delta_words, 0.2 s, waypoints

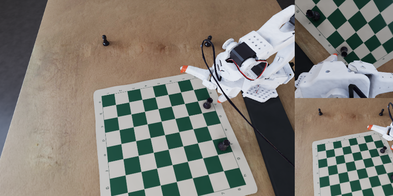R 152 431 238, -2 100 -1, -89 -2 46, 115. Camera 493, -2 88 48, 100 3 0

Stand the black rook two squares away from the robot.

R right 3 away 2
